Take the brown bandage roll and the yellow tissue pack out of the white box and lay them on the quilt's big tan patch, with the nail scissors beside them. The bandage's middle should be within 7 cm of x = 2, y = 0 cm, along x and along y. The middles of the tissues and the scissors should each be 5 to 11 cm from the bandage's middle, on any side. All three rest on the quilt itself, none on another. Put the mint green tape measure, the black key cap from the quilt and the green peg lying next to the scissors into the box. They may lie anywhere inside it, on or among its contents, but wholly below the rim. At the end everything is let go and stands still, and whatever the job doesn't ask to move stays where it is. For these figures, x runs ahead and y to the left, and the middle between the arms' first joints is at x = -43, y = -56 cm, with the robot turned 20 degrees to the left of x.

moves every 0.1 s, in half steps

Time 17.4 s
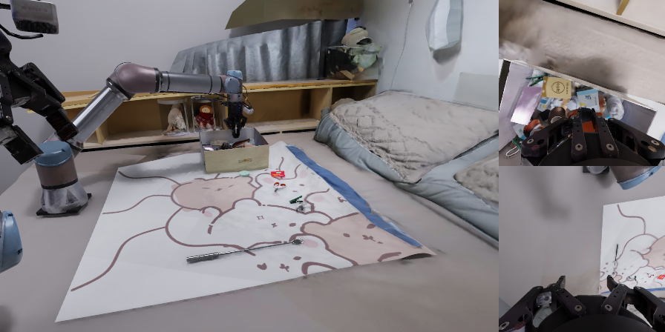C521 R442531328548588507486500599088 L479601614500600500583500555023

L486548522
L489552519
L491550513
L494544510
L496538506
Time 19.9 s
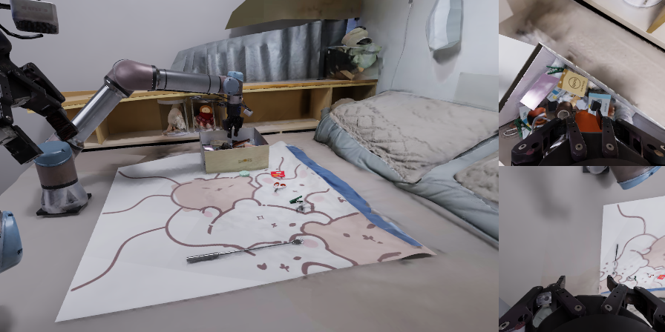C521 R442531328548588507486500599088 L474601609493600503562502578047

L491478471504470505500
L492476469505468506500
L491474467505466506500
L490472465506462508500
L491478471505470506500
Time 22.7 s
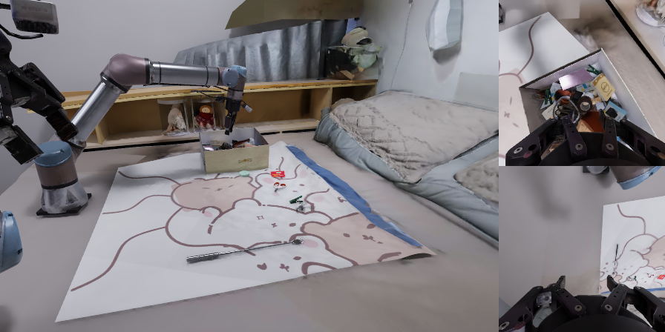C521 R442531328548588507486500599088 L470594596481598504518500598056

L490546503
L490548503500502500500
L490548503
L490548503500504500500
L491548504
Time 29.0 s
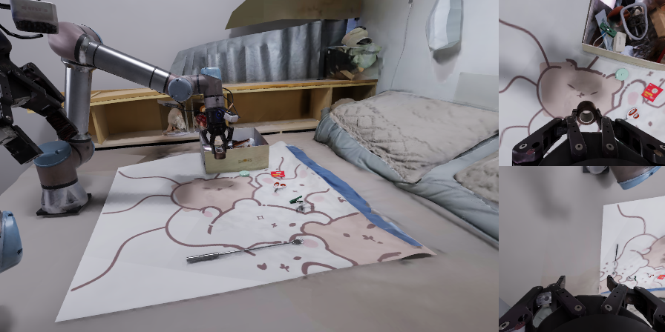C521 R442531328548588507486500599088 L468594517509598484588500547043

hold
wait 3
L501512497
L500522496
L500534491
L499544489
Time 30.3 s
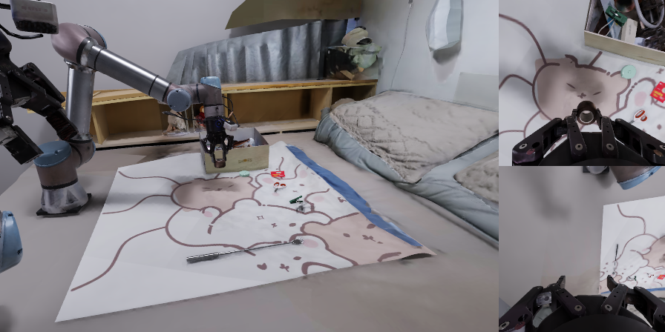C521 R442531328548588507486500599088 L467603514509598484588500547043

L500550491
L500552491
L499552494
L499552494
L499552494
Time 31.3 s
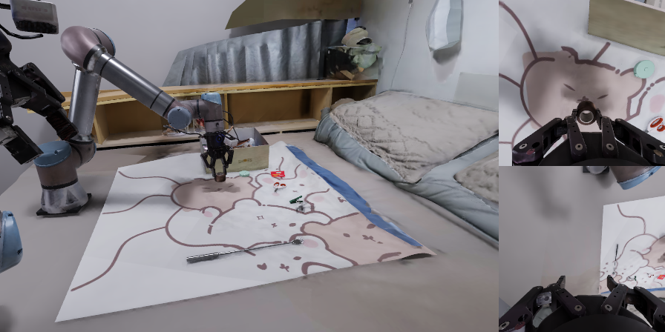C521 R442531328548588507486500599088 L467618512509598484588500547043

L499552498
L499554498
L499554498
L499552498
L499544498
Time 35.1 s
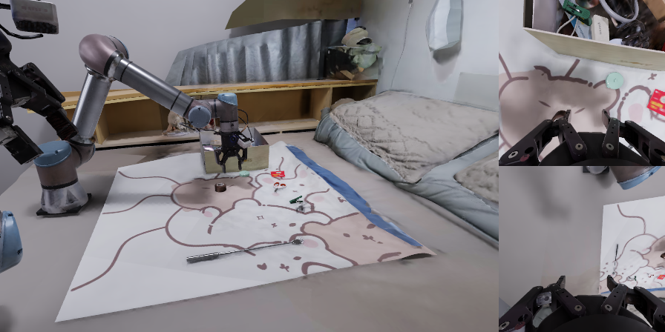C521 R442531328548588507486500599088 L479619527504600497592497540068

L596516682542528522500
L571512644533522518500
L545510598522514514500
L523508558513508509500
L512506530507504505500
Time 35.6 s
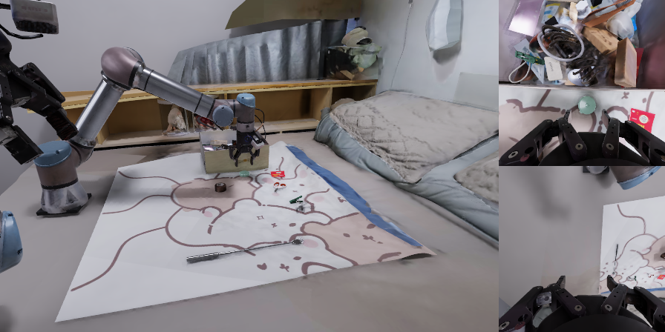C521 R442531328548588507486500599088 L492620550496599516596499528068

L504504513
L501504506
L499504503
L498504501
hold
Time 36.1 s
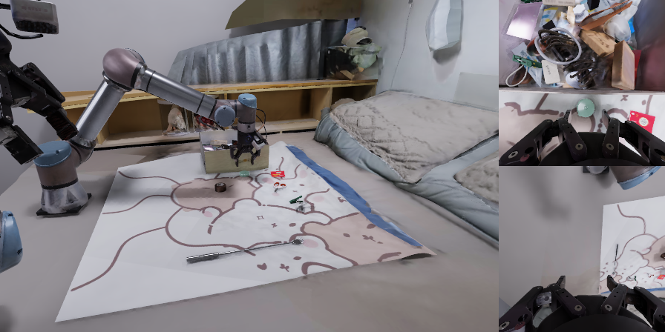C521 R442531328548588507486500599088 L492621551495598517596500528068

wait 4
L501512502
L500524504
L501534506
L499542507
L498546510
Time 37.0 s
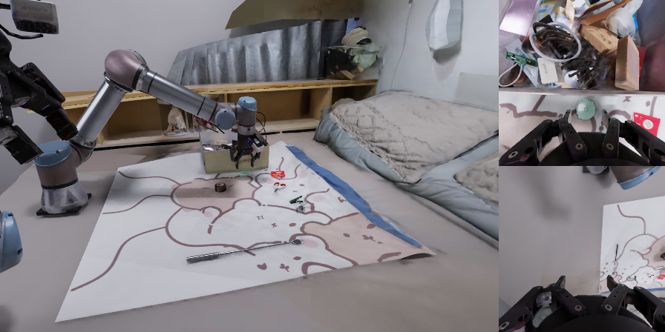C521 R442531328548588507486500599088 L492624552495598517596500528068

L498548510
L498544510
L499538507
L498532505
L500524504
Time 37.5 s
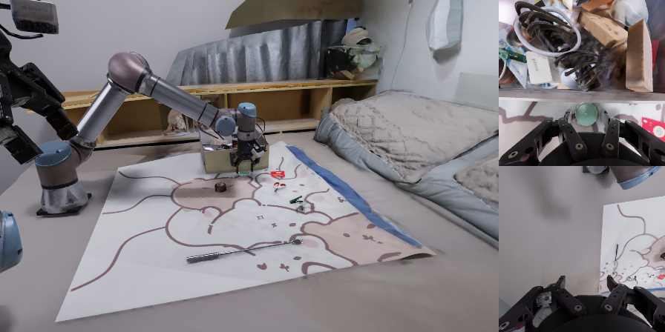C521 R442531328548588507486500599088 L491631553495598517596500528068

L499520503
L499512503
L501508502
L501504502500500500460
L501504502500500500460
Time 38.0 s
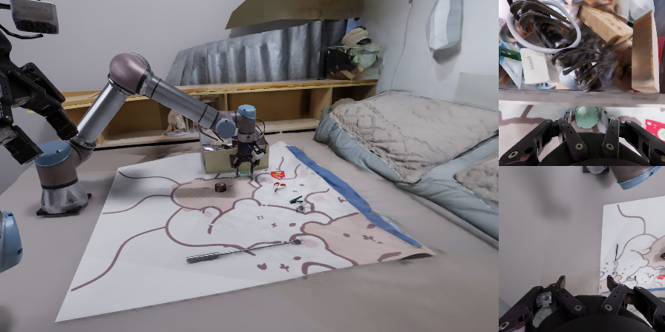C521 R442531328548588507486500599088 L491633553495598517596500528068

L500502500500500500460
hold
L500500500500502500460
L500500500500502500460
L501488497500500500460
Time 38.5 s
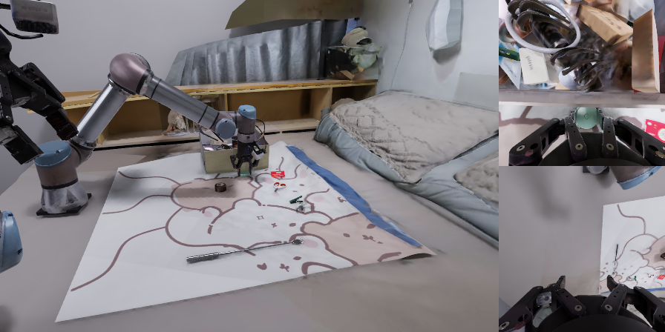C521 R442531328548588507486500599088 L491633553495598517596500527050

L500476496500500500460
L502464495
L503454492
L506446490
L505446491
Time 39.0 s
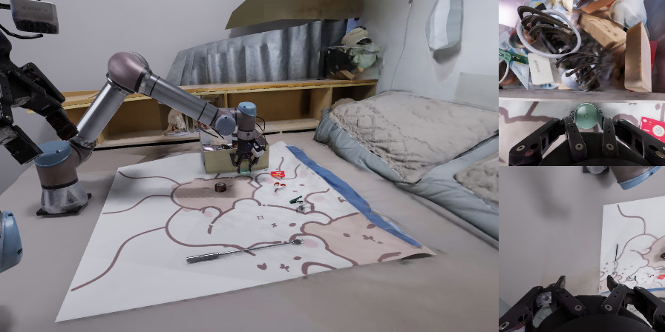C521 R442531328548588507486500599088 L491629553494598517596501527050

L505444491
L505444491
L505444491
L506444488
L506444488
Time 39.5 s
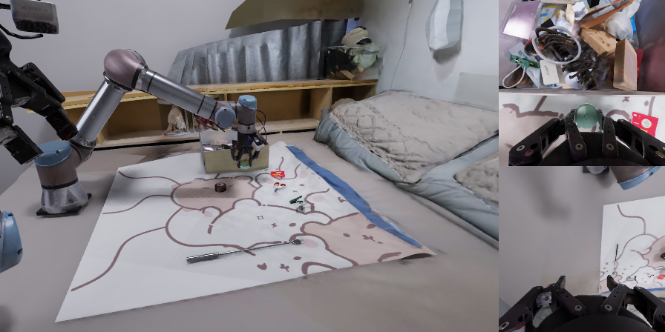C521 R442531328548588507486500599088 L492622552494598517596501527050

L506444488
L504444489
L504444489
L505444491
L505446491
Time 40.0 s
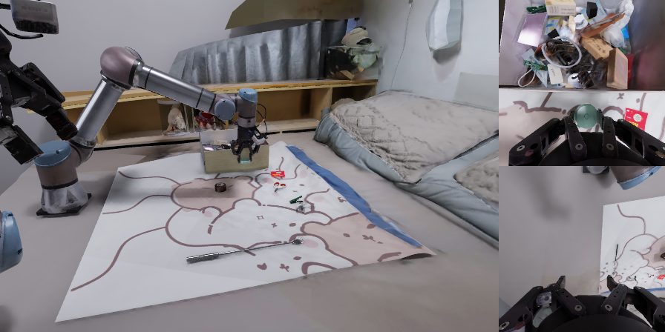C521 R442531328548588507486500599088 L492614550494598517596501527050

L505444491
L504444489
L504444489
L504444489
L504444489
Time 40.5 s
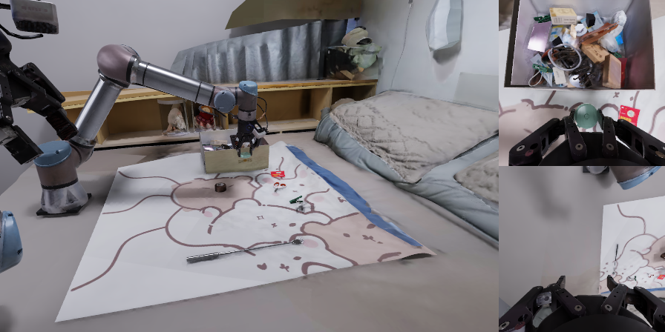C521 R442531328548588507486500599088 L492607549494598517596501527050

L504444489
L504444489
L504444489
L505452491
L504464494
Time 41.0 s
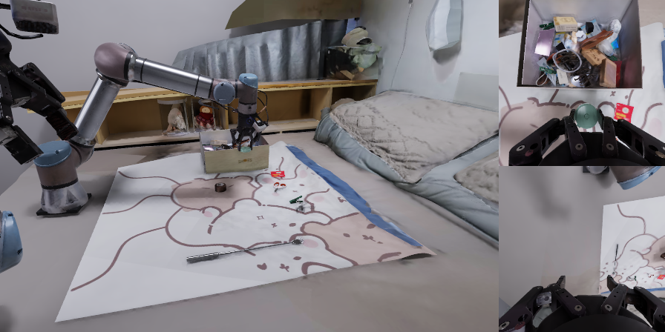C521 R442531328548588507486500599088 L493600548494598517596501527050

L503476496
L501484497
L501488497
L501492497
L501494497
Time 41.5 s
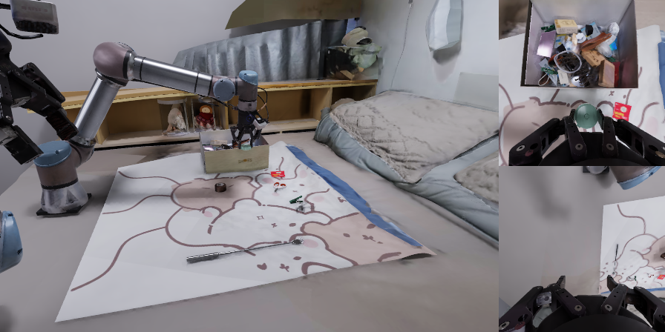C521 R442531328548588507486500599088 L493598548495598517596500527050

hold
hold
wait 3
L489502532500496500490
L454502608500486500490
L406502702500472500490
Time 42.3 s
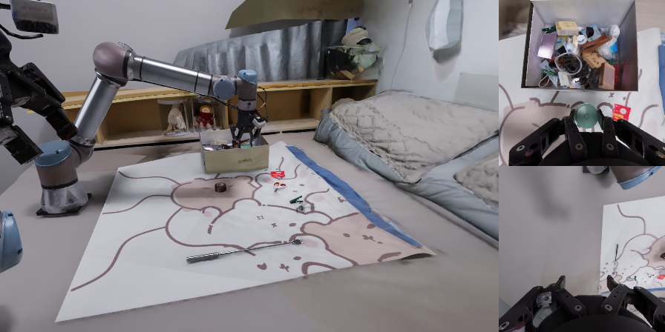C521 R442531328548588507486500599088 L492597552495598517596500530050

L410502687500474500490
L370504739500466500490
L396502681500474500490
L373502698500472500490
L382502671500474500490
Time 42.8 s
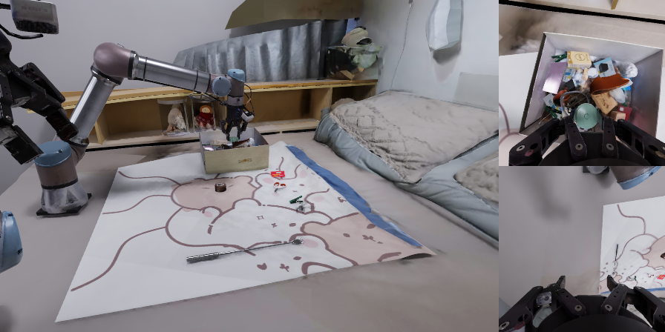C521 R442531328548588507486500599088 L476597582492598516590500544050

L408500628500480500490
L439500585500488500490
L464500546500494500490
L483500524
L490502511
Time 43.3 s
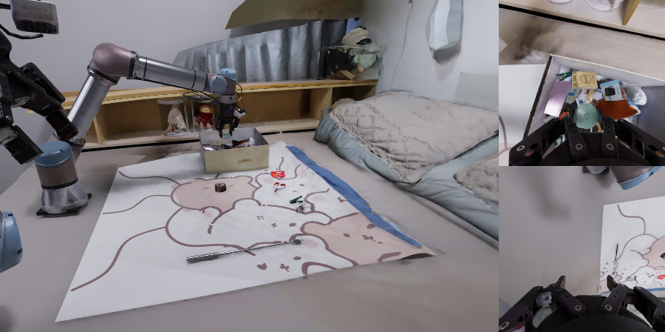C521 R442531328548588507486500599088 L467597595491598515587500550050

L495502507
L497502504
hold
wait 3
L500512500
L498524501
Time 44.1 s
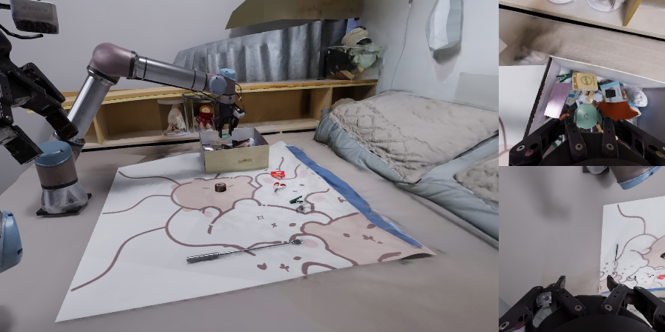C521 R442531328548588507486500599088 L466598596492598515587500550050

L499536503
L497544504
L495550504
L496552506
L496552506
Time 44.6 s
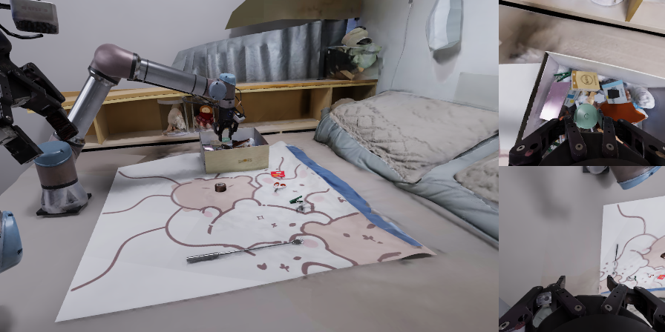C521 R442531328548588507486500599088 L466603596492598515587500549050

L496552506
L495542504
L497534504
L497528504
L498524501
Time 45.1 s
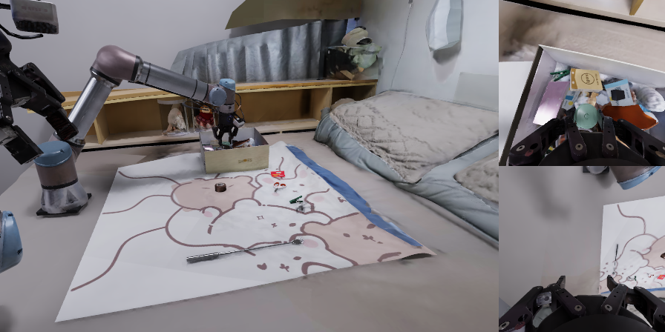C521 R442531328548588507486500599088 L465609597492598515587500549050

L498522501
L500520500
L500516500500500500515
L500512500500500500515
L500508500500500500515
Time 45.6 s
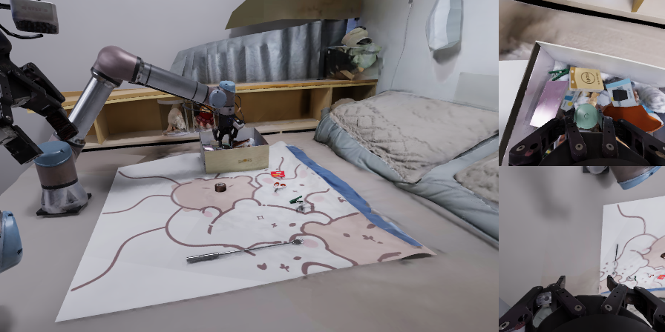C521 R442531328548588507486500599088 L465611597492598515587500549051

L500506500498500501515
L499494503498500501512
L497480504
L498468505
L495462513500500504505
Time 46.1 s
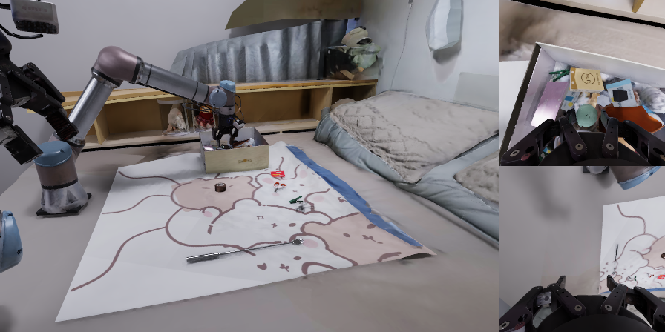C521 R442531328548588507486500599088 L465610597491599515587501549065

L493456519499500507505
L492456526498500510505
L490460531496500511519
L488466535495500513515
L487468537495500513514
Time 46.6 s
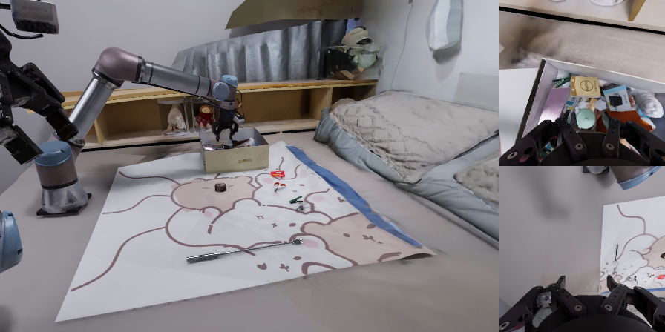C521 R442531328548588507486500599088 L464604601486598513587505549076

L485470538495500513514
L485470538495502513500
L485470538495502513500
L485470538495502513500
L485472538495502513500
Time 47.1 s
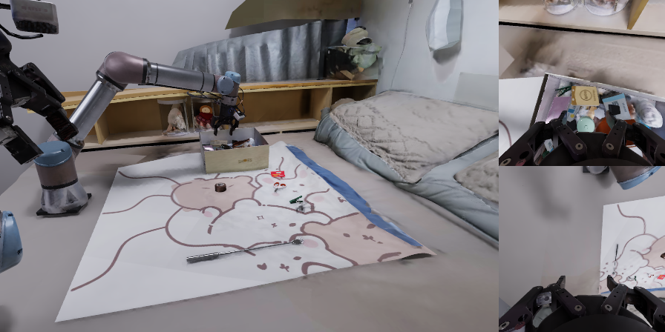C521 R442531328548588507486500599088 L461600607480597511587513549084

L485472538495500513500
L486472540495500513500
L488478530496500511500
L492484521497500508500
L494490512
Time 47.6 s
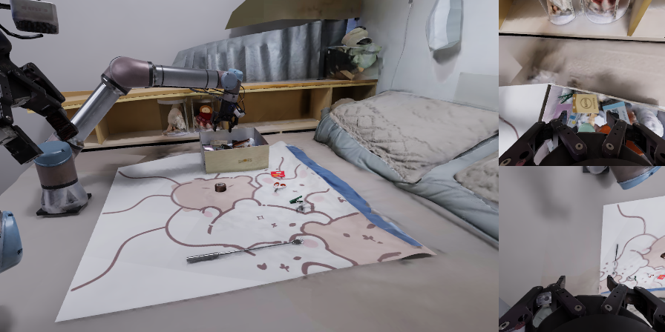C521 R442531328548588507486500599088 L460597612474596509586519548084

L496494506
L497496504
hold
hold
hold
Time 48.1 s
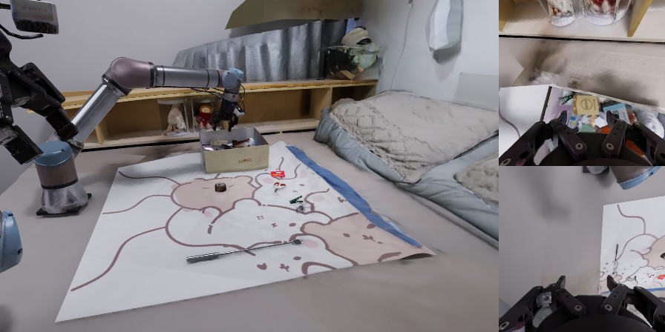C521 R442531328548588507486500599088 L459596612473596508585520548084

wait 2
L498512501
L495524503
L493536503
L488544503
L487546504
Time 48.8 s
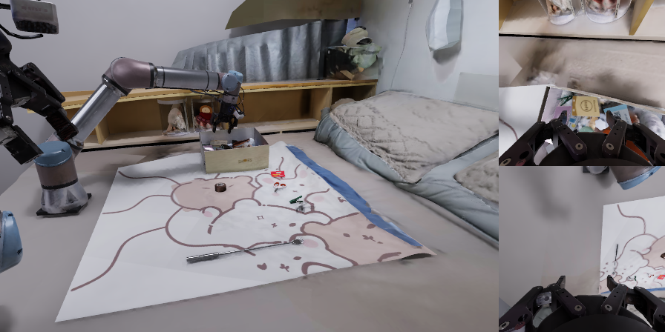C521 R442531328548588507486500599088 L459599613473596508585520548084

L487548504
L487548504
L487546504
L487546504
L487546504
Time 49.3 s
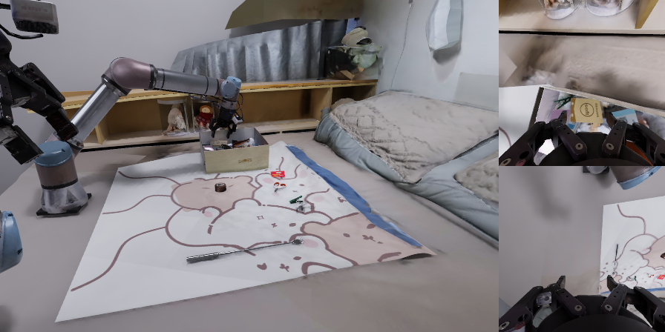C521 R442531328548588507486500599088 L456606613473596508585520548084

L487544504
L488540503
L490534503
L492526502
L494520501
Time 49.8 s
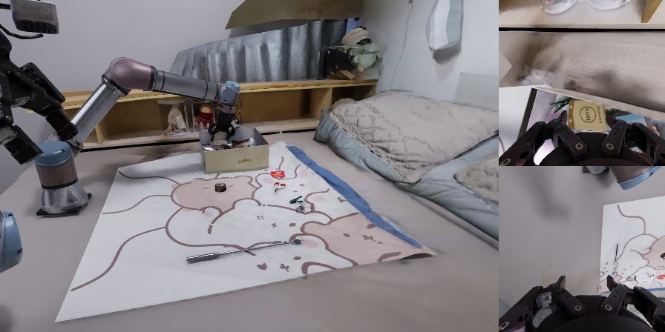C521 R442531328548588507486500599088 L455612614473596508585520548084

L496514500
L497510499
L497508499500500500460
L499506498500500500460
L499504498500500500460
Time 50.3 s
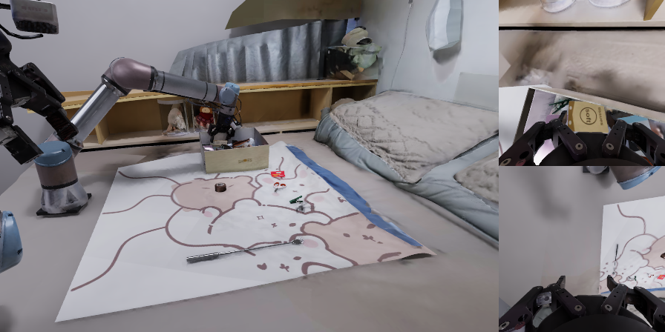C521 R442531328548588507486500599088 L455613614473596509585520548077

hold
L499500498500500500460
L500500500500500500460
L503488496500500500460
L505476493
L509464491
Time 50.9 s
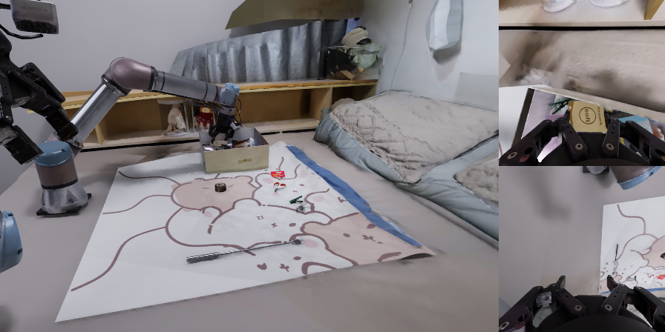C521 R442531328548588507486500599088 L454613614473596508585520548069

L512454488
L515446489
L515444489
L515446489
L514444487
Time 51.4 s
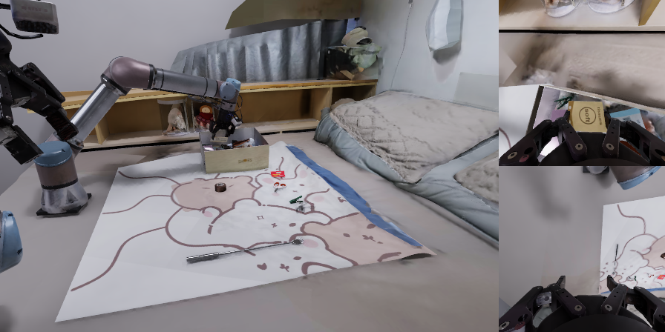C521 R442531328548588507486500599088 L456607612472596508585520548069

L511444486
L509444487
L507444486
L507442486
L505446487
